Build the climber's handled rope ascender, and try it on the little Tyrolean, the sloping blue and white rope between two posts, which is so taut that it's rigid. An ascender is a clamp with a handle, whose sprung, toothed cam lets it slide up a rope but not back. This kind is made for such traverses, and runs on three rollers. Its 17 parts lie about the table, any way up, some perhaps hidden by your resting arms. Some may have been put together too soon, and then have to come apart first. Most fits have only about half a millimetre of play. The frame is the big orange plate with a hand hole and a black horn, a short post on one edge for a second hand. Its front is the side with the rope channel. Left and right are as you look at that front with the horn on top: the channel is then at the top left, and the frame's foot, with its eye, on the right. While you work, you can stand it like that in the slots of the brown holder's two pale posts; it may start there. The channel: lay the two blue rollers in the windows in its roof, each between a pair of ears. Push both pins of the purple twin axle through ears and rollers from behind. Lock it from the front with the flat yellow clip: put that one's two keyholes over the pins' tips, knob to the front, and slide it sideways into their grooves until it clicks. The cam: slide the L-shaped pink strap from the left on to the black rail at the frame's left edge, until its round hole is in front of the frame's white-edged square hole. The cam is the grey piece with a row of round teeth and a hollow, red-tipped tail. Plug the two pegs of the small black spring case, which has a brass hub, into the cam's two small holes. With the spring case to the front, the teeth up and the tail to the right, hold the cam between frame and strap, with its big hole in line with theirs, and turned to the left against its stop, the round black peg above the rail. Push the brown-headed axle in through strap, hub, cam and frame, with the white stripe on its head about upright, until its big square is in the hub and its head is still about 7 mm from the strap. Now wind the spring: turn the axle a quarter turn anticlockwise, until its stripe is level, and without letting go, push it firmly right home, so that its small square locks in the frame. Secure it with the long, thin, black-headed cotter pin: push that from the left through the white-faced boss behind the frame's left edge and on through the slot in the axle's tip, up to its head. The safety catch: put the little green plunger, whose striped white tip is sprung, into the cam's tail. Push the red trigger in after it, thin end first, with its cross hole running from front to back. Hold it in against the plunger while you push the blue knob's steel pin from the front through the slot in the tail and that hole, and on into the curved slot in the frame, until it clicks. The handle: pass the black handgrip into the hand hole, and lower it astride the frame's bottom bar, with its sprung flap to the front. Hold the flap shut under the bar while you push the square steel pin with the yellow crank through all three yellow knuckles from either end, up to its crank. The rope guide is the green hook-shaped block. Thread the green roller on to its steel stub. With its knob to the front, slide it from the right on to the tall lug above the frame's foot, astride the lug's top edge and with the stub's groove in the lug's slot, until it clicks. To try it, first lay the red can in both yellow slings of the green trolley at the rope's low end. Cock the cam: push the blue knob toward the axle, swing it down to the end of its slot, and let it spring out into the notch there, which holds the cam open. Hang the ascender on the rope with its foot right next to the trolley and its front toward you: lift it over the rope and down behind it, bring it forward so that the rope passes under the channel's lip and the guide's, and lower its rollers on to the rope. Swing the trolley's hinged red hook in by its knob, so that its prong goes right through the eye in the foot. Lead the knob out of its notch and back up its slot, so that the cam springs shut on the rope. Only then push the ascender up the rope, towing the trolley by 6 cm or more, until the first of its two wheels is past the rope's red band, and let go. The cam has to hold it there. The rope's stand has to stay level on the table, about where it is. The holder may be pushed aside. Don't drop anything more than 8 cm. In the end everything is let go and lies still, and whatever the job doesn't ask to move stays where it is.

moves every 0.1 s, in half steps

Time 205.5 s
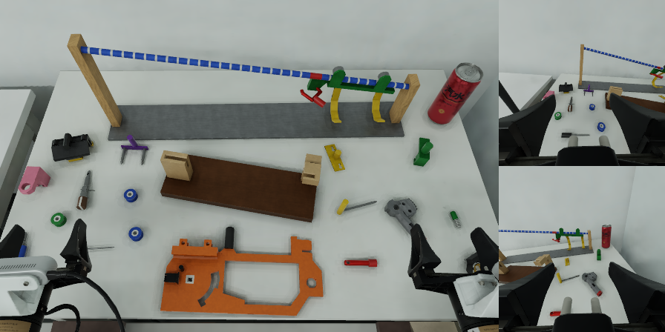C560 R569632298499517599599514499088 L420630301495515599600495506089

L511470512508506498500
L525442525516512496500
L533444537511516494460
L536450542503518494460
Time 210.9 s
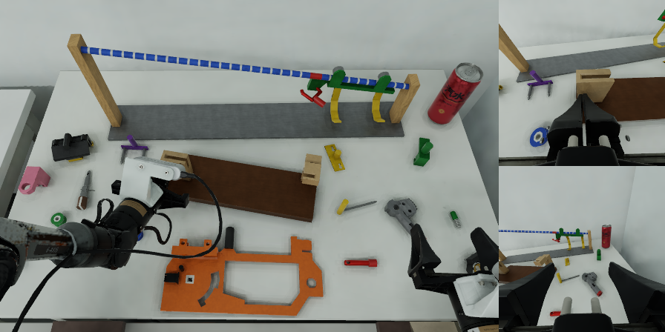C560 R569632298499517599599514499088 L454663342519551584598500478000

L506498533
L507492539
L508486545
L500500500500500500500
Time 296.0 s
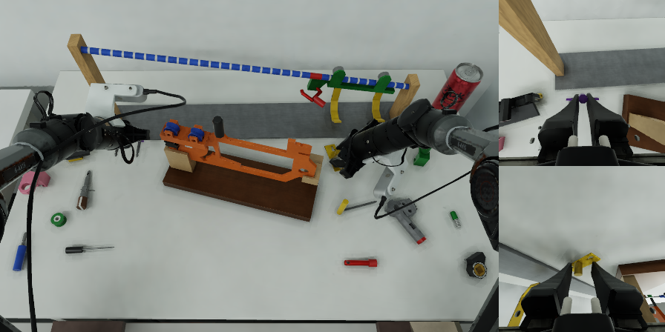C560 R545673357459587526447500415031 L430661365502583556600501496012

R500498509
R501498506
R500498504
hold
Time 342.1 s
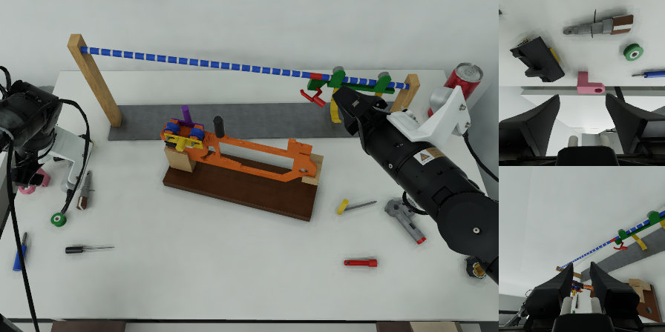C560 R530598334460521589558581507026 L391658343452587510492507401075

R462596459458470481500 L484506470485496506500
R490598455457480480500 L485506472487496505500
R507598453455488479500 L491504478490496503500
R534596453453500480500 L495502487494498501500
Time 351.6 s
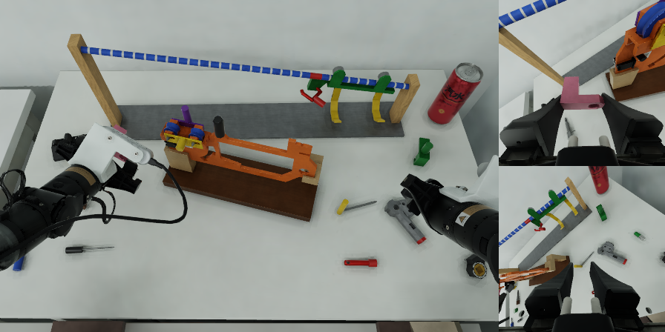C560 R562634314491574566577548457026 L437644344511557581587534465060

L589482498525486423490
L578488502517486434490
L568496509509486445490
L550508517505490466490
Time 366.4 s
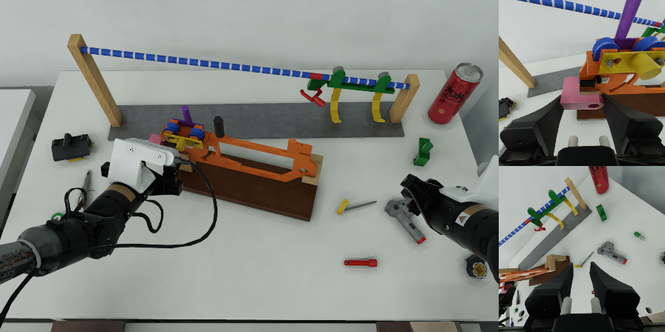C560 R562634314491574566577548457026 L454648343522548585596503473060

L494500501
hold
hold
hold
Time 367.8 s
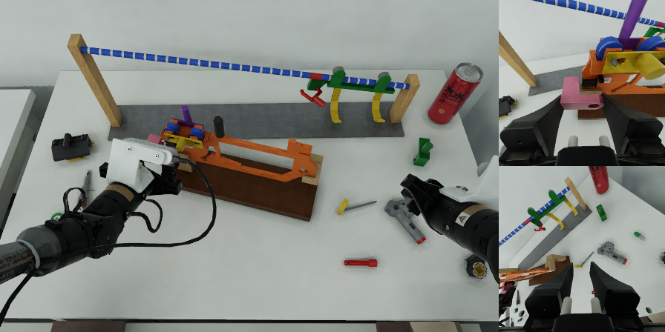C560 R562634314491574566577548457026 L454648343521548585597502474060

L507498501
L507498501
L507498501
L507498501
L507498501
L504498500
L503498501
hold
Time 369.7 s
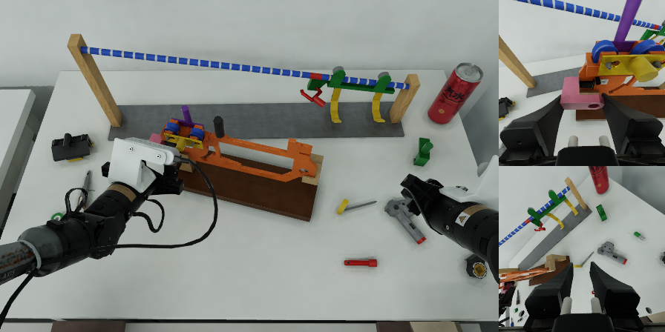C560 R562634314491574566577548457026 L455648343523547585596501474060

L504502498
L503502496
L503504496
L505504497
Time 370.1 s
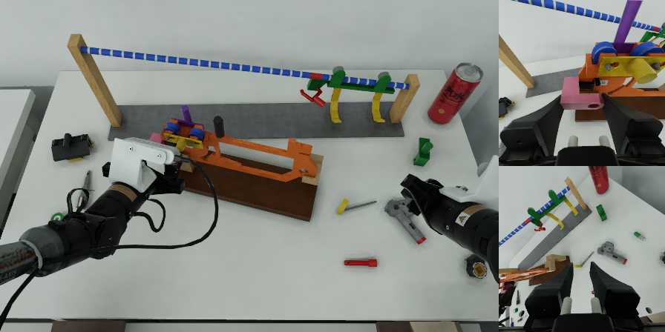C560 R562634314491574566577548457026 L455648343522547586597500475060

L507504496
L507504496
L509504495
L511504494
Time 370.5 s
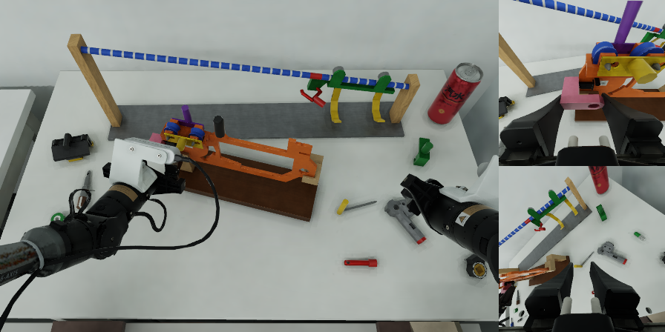C560 R562634314491574566577548457026 L455648343522547586597500476060

L512504493
L512504493
L511504494
L511504494499506503490
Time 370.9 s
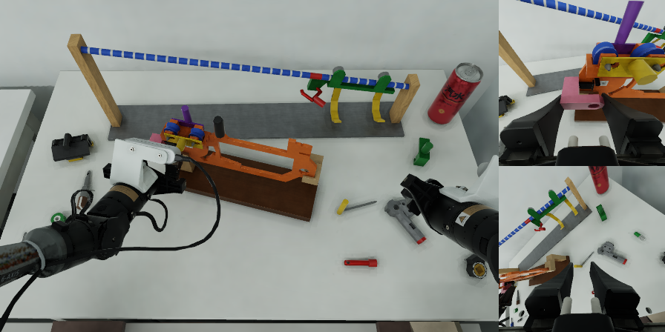C560 R562634314491574566577548457026 L455648343521546586597500477060

L511504494499506503490
L511504494
L511504494499506503490
L509504495
L509504495
L509504495
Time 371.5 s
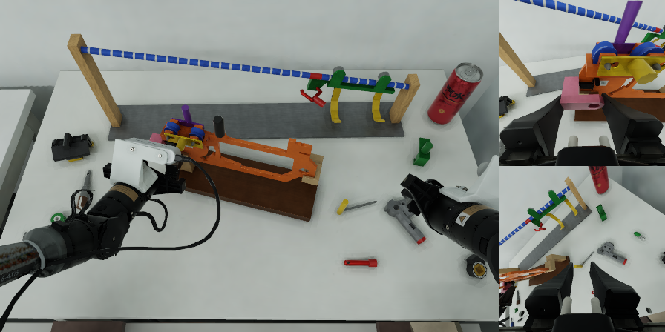C560 R562634314491574566577548457026 L455648343521546586597500476060

L509504495
L507502496
L508502494
L508504494
L508504494
L506504494
L506504494
L503504496
L496504497
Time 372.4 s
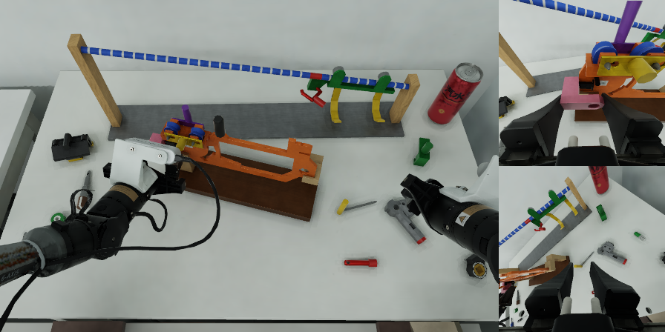C560 R562634314491574566577548457026 L455648344522546586597500476060

L496504497
L495504498
L491504500
L488504499
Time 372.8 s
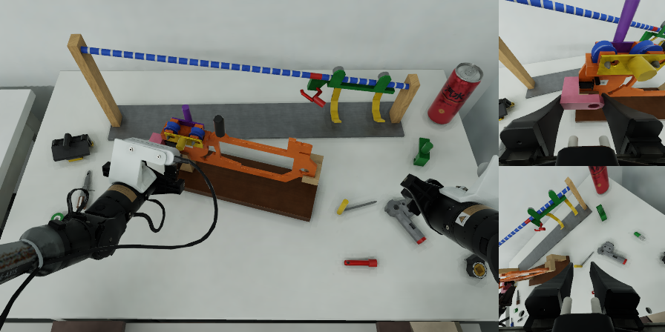C560 R562634314491574566577548457026 L455648344523546586596501473060

L487504500
L487502500
L485502501497494499490
L485502501497494499490
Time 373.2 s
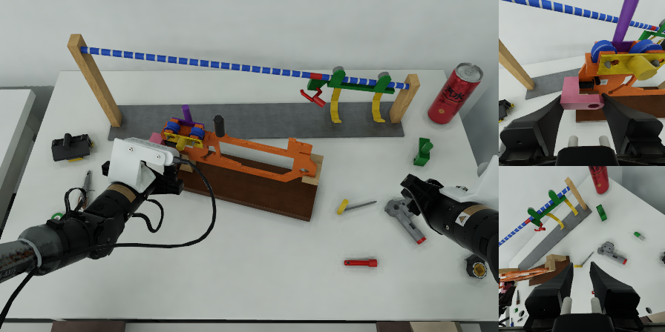C560 R562634314491574566577548457026 L455648344524546585596501472060

L487502500497494499490
L487502500497494499490
L487502500497494499490
L487502500497494499490
L487502500497494499490
L488500502
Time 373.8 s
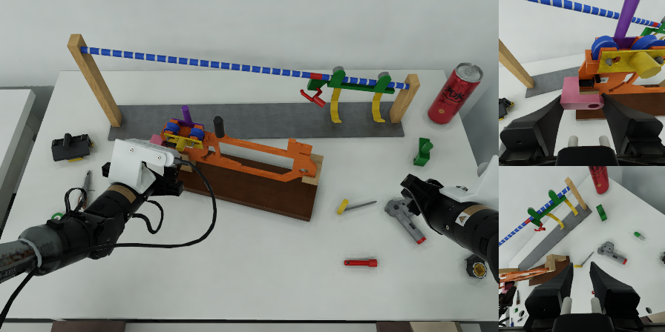C560 R562634314491574566577548457026 L455649343524548584596502472060

L490496503
L491494505
L493494504
L493496504
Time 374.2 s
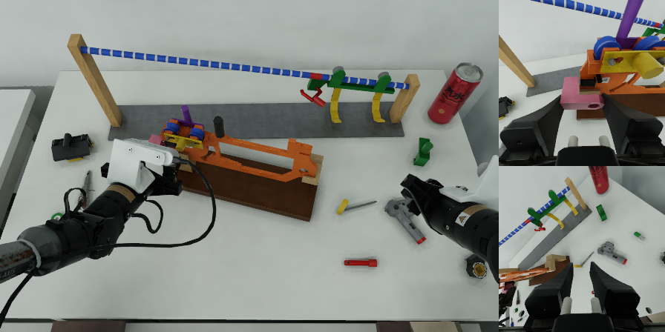C560 R562634314491574566577548457026 L454649343523548585596501473060

L495498503
hold
hold
hold
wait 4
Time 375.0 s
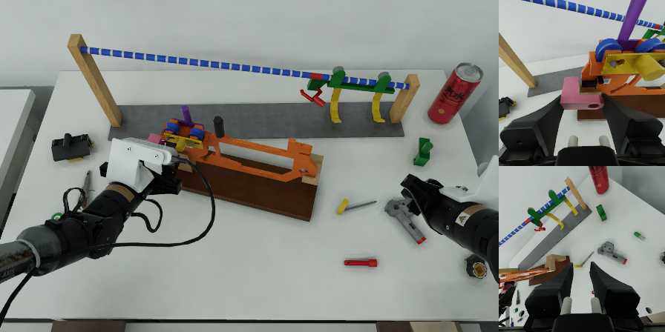C560 R562634314491574566577548457026 L454648344522547585597501474060

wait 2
L504500498
L507500496499502498490
L507500496
L505500497
L505500497
L505500497
L505500497
L505500497
L505500497
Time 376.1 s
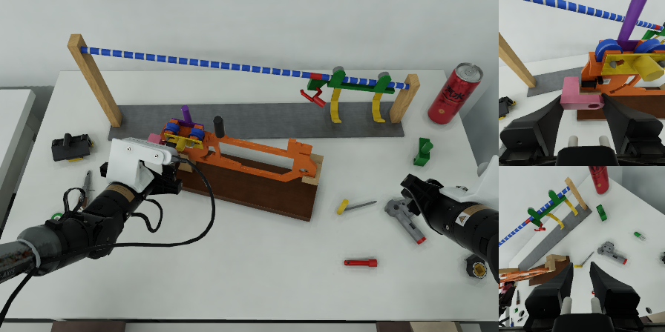C560 R562634314491574566577548457026 L454648343523547585597501474060

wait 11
L500502500
hold
hold
hold
hold
hold
hold
hold
hold
hold
hold
L502500499
L504500498
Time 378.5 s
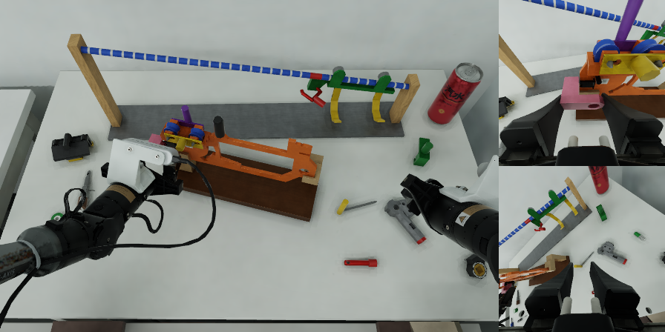C560 R562634314491574566577548457026 L455648343523547585596500473060

L504500498
L502500499
L503500501
L503500501
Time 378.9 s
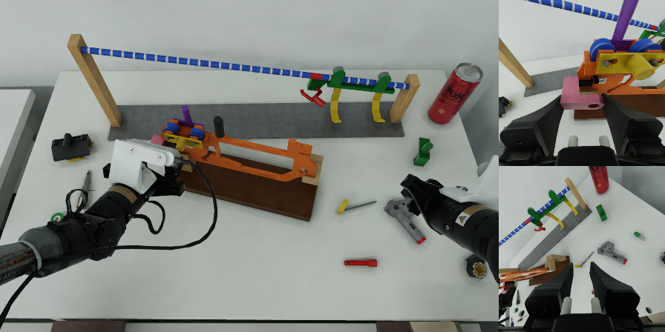C560 R562634314491574566577548457026 L455648343524547585596500473060

L503500501
L504500500
L504500500
L506500499
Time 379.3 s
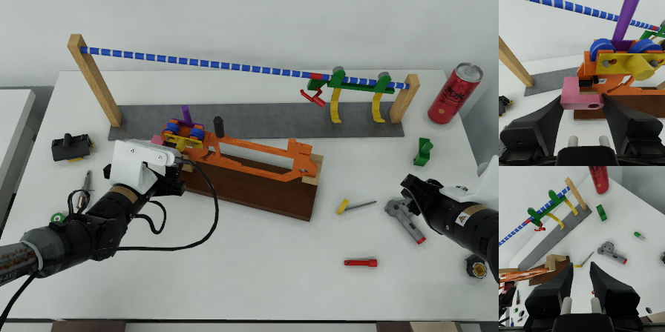C560 R562634314491574566577548457026 L455648343523547585597499474060

L508500498
L508500498
L508500498
L508500498
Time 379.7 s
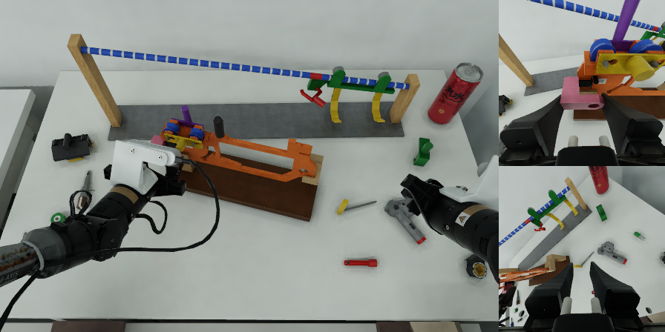C560 R562634314491574566577548457026 L456648343522547585597499475060

L508500498
L508500498
L506500499
L506500499
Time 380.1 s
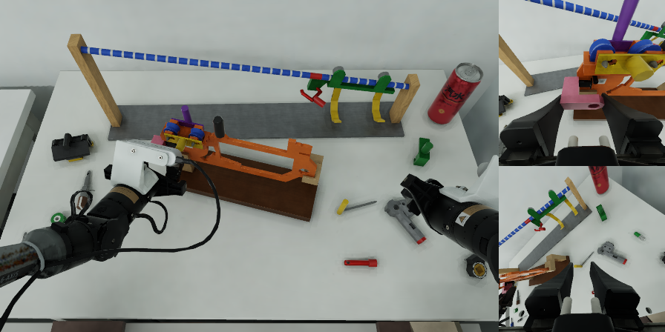C560 R562634314491574566577548457026 L456648343522547585597500475060

L504500500
L504500500
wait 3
L506500499
L512498498500500500490
L510498497
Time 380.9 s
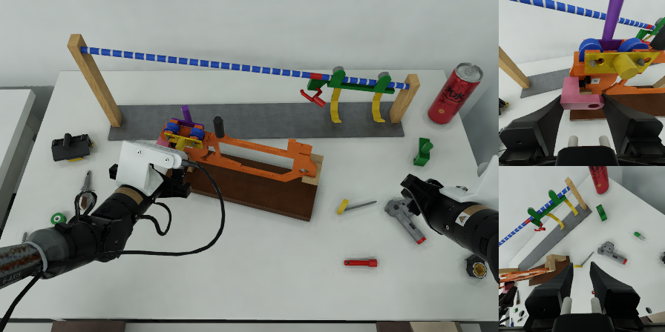C560 R562634314491574566577548457026 L459648342524547585596501472060

L504498500
L503498501501494497490
L504498500
L503498501
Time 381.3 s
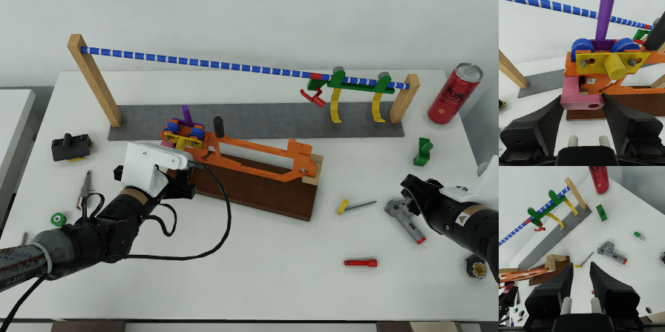C560 R562634314491574566577548457026 L460648341524547585596501472060

L503498501
L504500500
L506500499
L504500500
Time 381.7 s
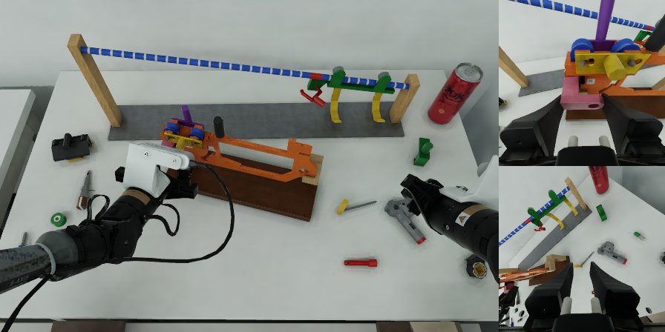C560 R562634314491574566577548457026 L461648341522547586597500475060

L504500498
L504500498
L504500498
L504500498
L504500498
hold
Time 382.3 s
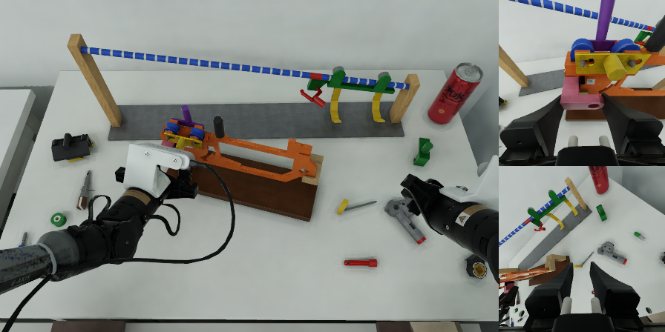C560 R562634314491574566577548457026 L461648341522547586597500475060

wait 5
R526520489486516507500 L500500500
R551540480473532512500 L496500502
R575560471461550521520 L496502502500498500514
R585570469457560530520 L496500502500498500513
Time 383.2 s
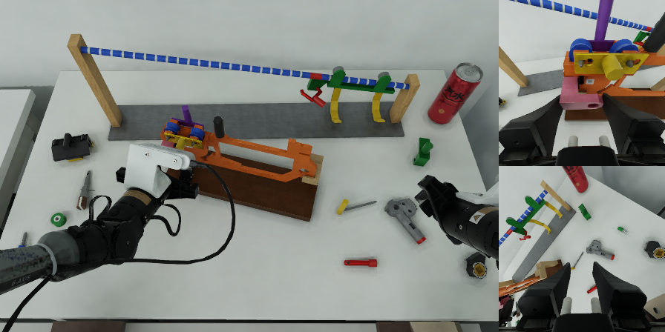C560 R569637312497580560568546443035 L461648341522547586597500475063

R587572463455568540510 L491506482495500503509
R580572458457570543500 L479512464490496503500
R568566453462570547500 L476510454487498505500
R560560446466572552500 L477508451485502506500
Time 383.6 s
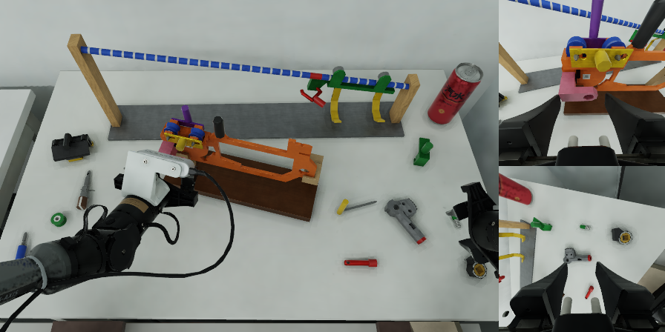C560 R586649306500592539524538411045 L461647336523548584596500473073

R547554443470574559500 L460510458479502507500
R538550444474574561500 L443514465477500508500
R528542447482574564500 L423502487479492507461
R520534449488574567500 L414490500481488508461
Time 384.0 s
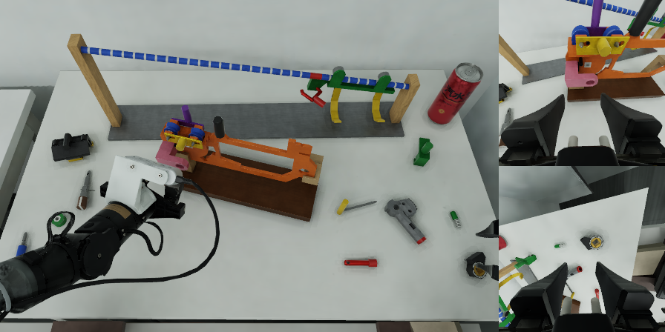C560 R598657298491595531475528407045 L456647331525557578595499470049

R514528454495572568500 L415494506477486508476
R508522460500570568500 L420500511474486507495
R501514468506562562500 L421512508467484506500
R496508475510556558500 L420518504464482505500
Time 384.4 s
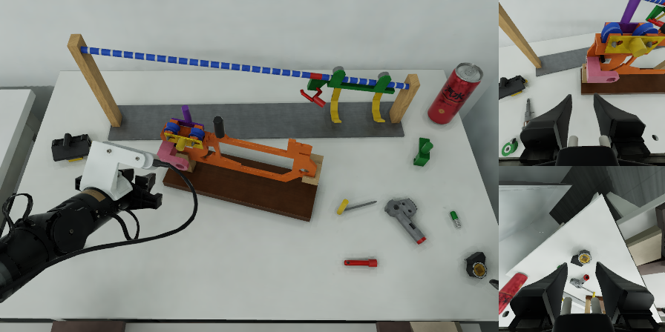C560 R606661291481592536439517423045 L447646332520566572596500474035

R491500482514548552500 L415522497460480505500
R486496487515542549500 L409526491457476505500
R479494495515532542500 L407530482454474502500
R475492500514524535500 L405532475451472501500
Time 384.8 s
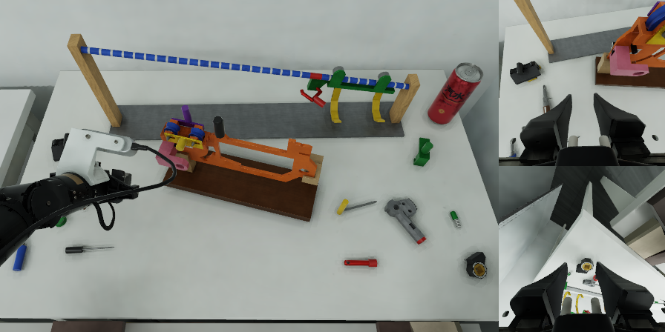C560 R611664286478587544419509442045 L436647332511579560598501480035

R468488508513512529500 L403530466450470499500
R461486512512506527500 L399530458450468499500
R458484515511502526500 L387526474462464500500
R457482516512500523500 L375522491474460502500
